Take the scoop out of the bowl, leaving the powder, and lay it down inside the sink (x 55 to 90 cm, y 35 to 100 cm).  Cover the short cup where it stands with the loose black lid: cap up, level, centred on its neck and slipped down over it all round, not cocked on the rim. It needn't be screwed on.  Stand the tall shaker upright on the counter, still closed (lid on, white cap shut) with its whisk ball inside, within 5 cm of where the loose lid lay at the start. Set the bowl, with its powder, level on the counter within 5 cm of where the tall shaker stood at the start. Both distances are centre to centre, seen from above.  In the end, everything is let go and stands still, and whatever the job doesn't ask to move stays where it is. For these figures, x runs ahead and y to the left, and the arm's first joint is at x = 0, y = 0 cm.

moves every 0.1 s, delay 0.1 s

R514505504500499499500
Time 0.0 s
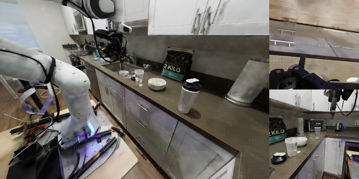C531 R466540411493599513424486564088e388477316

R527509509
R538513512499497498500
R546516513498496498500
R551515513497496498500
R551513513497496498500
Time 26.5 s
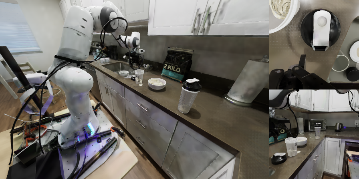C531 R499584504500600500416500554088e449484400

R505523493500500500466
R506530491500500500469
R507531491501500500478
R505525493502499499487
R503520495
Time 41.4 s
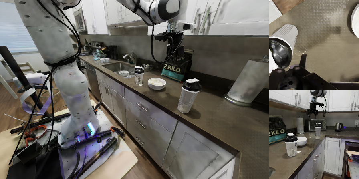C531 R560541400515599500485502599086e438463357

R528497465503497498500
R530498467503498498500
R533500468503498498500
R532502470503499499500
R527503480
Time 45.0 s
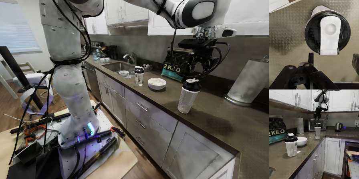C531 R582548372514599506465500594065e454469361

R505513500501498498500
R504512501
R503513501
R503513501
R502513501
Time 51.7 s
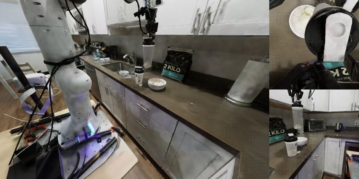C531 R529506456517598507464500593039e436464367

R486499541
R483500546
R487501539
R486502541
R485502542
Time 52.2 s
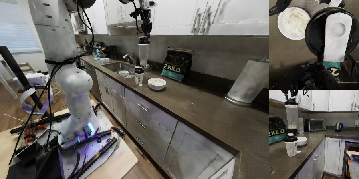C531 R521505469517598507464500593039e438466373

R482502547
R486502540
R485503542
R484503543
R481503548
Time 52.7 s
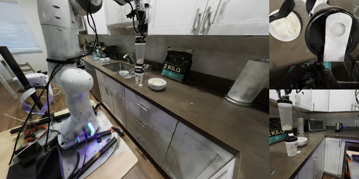C531 R514505480516598506464500593039e439469380

R485503541
R484506543
R484509544
R488508536
R490514532
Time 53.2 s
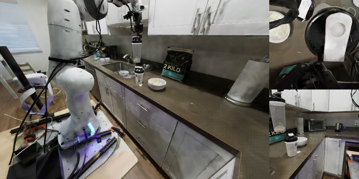C531 R507505492516598506464500593039e441473387

R492518528
R494530523
R495541520
R497538518
R497544513
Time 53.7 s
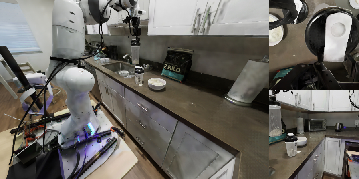C531 R505513499516599505465501594039e442475392

R497547509
R497552507
R496541503
R495541501
R495541499
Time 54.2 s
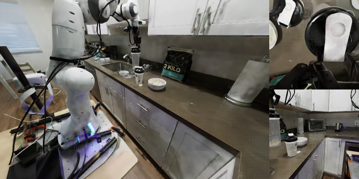C531 R505529502516599505464501593039e442475392

R495546499
R495538498
R495537498
R496532498
R497529499
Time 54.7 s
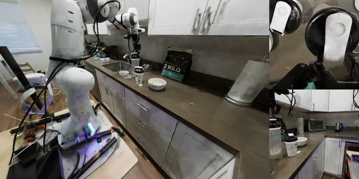C531 R505542502516599505464501593039e441474391

R497526499
R498522499
R498519499
R498516499
R499513500
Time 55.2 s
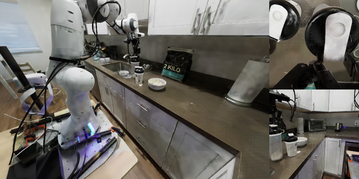C531 R504551501516599505464501593039e441474391

R499512500
R499512500
R500513500
R500511500
R500508500
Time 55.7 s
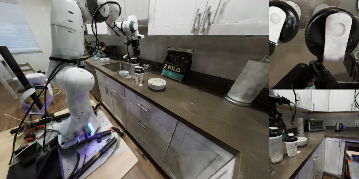C531 R504554501516599505464501593039e441474391

R500506501
R500504501
R500503500
hold
hold
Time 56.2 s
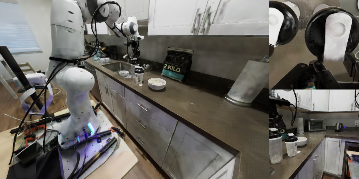C531 R504556501516599506465500594039e441474391

hold
hold
hold
hold
hold
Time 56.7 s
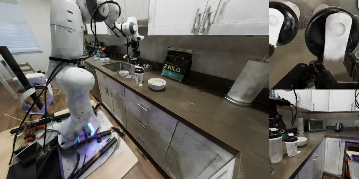C531 R504556501516598506466500594039e441474390

hold
R500501501500500500517
R500501501500500500517
R500501501500500500517
R500501500500500500512
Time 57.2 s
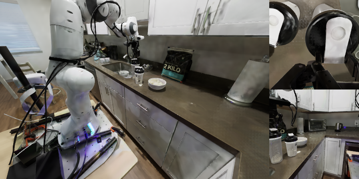C531 R504556501516598506466500594049e441474390

hold
hold
hold
hold
hold
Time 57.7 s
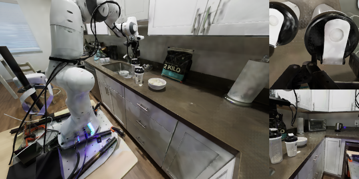C531 R504556501516598506466500594057e440474390

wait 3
R501483500500500500510
R502467499500500500510
R504463496500500500512
R504465493
R507476488499499501506
R509485485
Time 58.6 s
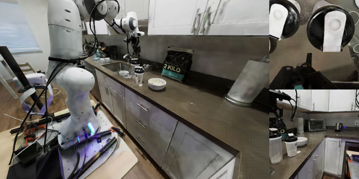C531 R505547501518598508467499594071e440472388

R517494476498498502508
R523500467498498502505
R522503465498498503500
R522505462498497503506
R521506462500497503506
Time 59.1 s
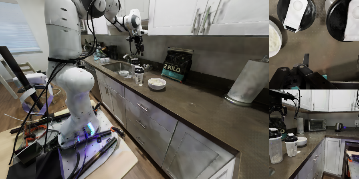C531 R513545492519598505468501595079e440471385

R522507462501497503505
R514505472501497503500
R514507472501495503500
R515510472502494503500
R519513468502493503500
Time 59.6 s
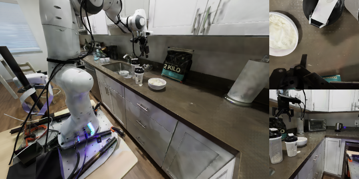C531 R522547479518598504467502594085e440469379

R514510475502494503500
R515512474502491504500
R515513474502488504500
R518516471502486505500
R514512477502489504500
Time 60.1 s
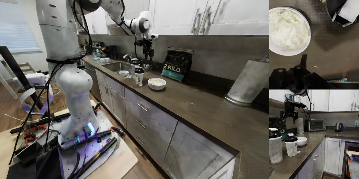C531 R530553469515599506460501592085e441468376

R515514477503488504500
R515516477503487504500
R518519473503486504500
R514514479502489504500
R516515478502489504500
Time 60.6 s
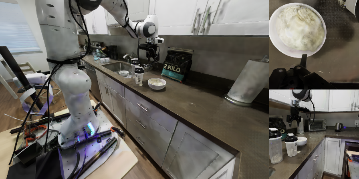C531 R538560456510599508448498585085e444468374

R518517479503487504500
R522521476503486504500
R519518483503489503500
R521520482502489503500
R522521482502487503500
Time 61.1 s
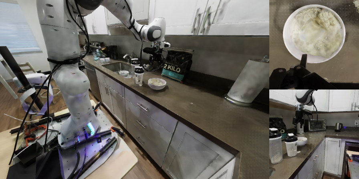C531 R544566446506599510438496579085e446468372

R524522480503487504500
R521518484503489503500
R521517486503490503500
R519514491503491502500
R517512494503491502500
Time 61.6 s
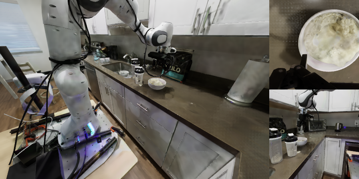C531 R549572438502599511431493572085e450470372

R517510496502492502500
R516508497502493502500
R515507500502494502500
R514506501503495502500
R513505501503495502500
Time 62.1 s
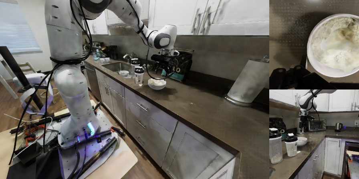C531 R552576433500599511426492567085e453471373

R513505501502495502500
R513505500502495502500
R512503503502496502500
R510502505502496502500
R508501506502497502500
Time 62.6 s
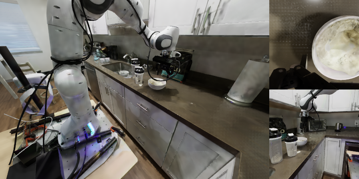C531 R554577431499599512425492565085e454471373

R507500507502497502500
R507500507502497502500
R506500507502498502500
R505500505
R504501503
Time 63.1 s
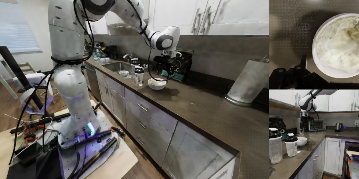C531 R556577432498599513424490564085e455472374

R502501502
hold
R498499501
R498499501
R498499500
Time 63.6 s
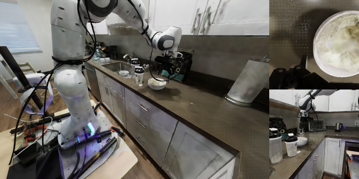C531 R557578433497599513423489563085e457473374

R498499499
R498499499
R498499499
R498499499
R498499499
R506511498500500499460
R514523497500500499460
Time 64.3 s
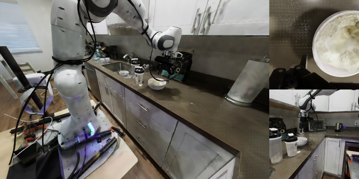C531 R557578433497599513423489563084e457474374

R519530496500500499462
R520537498500500499461
R519537501501499499470
R517532504501499498479
R515523505501499498488
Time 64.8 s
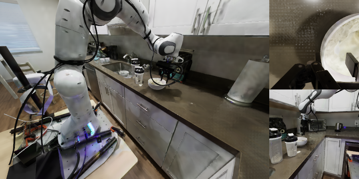C531 R560587431496599513424488564041e461476376

R513518505
R511515505
R510514505
R509514504
R509514504
